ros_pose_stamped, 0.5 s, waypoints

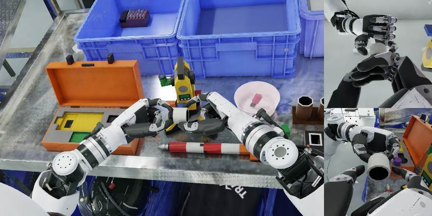R 468 -70 178, 7 96 -26, 100 -8 0, 40, tips 14 95 191, 13 163 201, -3 112 149, -21 118 147, -39 122 154. L 471 -43 176, -7 -91 41, 100 -7 0, 19, tips 74 113 179, 67 159 185, 66 116 142, 83 113 134, 100 129 128. Camera 3 -176 721, 66 21 -72, 10 -98 -19
right_pose: {position: {x: 0.4682, y: -0.0696, z: 0.1778}, orientation: {x: -0.582, y: -0.537, z: -0.447, w: 0.415}}
right_gripper: {position: 0.0404}
right_thumb: {thumb_x: 0.0139, thumb_y: 0.0952, thumb_z: 0.1912}
right_index: {index_x: 0.0126, index_y: 0.1634, index_z: 0.2014}
right_middle: {middle_x: -0.0032, middle_y: 0.1125, middle_z: 0.1486}
right_ring: {ring_x: -0.0208, ring_y: 0.1176, ring_z: 0.1468}
right_little: {little_x: -0.0395, little_y: 0.1223, little_z: 0.1536}
left_pose: {position: {x: 0.4709, y: -0.0431, z: 0.1762}, orientation: {x: 0.398, y: 0.372, z: -0.615, w: 0.570}}
left_gripper: {position: 0.0187}
left_thumb: {thumb_x: 0.0741, thumb_y: 0.1127, thumb_z: 0.1794}
left_index: {index_x: 0.0667, index_y: 0.1586, index_z: 0.1848}
left_middle: {middle_x: 0.0657, middle_y: 0.1163, middle_z: 0.1424}
left_ring: {ring_x: 0.0829, ring_y: 0.1132, ring_z: 0.1339}
left_little: {little_x: 0.0996, little_y: 0.1292, little_z: 0.1275}

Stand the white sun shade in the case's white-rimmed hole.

right_pose: {position: {x: 0.4648, y: -0.0939, z: 0.1846}, orientation: {x: -0.581, y: -0.538, z: -0.446, w: 0.418}}
right_gripper: {position: 0.0473}
right_thumb: {thumb_x: 0.0139, thumb_y: 0.0959, thumb_z: 0.1911}
right_index: {index_x: 0.0126, index_y: 0.1627, index_z: 0.2013}
left_pose: {position: {x: 0.4852, y: 0.0158, z: 0.1584}, orientation: {x: 0.563, y: 0.440, z: -0.499, w: 0.490}}
left_gripper: {position: 0.0000}
left_thumb: {thumb_x: 0.0741, thumb_y: 0.1126, thumb_z: 0.1795}
